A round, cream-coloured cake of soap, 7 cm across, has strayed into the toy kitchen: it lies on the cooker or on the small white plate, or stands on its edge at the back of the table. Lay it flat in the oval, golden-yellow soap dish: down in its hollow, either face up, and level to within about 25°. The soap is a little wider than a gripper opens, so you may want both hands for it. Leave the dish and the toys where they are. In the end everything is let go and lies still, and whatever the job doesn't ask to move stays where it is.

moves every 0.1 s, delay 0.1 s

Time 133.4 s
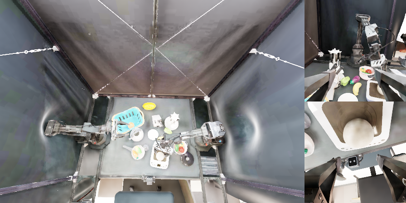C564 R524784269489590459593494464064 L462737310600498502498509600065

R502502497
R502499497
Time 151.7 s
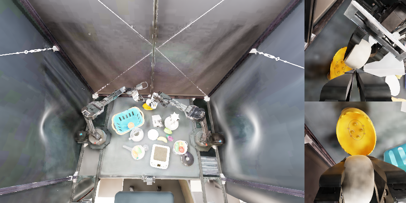C564 R499788382458591503491499400024 L487768385576563486473551582000

R500500500511484501490 L474468497503500497500
R500499499512483501490 L475469496503500497500
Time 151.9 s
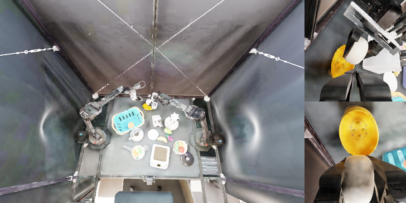C564 R499789383456590505501506400024 L482765385577563486473551582000

R500499498511484501490 L477471495502500497500
R500499498508489501490 L483475496503501497500
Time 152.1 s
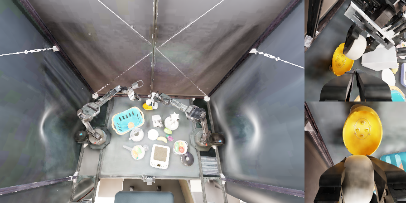C564 R499789383455589507511513401024 L478763384577562486473551582000

R500500498508488501490 L486478497503501497500
R499499497509486501490 L487479496503501498500
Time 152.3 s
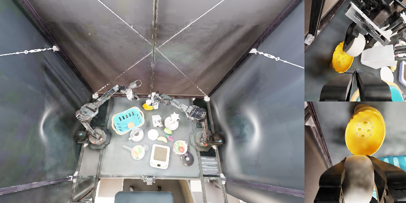C564 R499789384454589508517517403024 L476761384577562486474551582000

R499499498508489501490 L489480497503500498500
R499499498509488501490 L494482497503500497500
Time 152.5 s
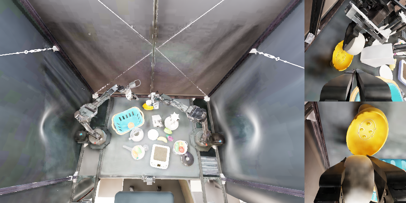C564 R499789384453588509524522406024 L474760384577563486474551582000

R499499497511484501490 L497486497502500497500
R499499497512482501490 L498485498502500497500
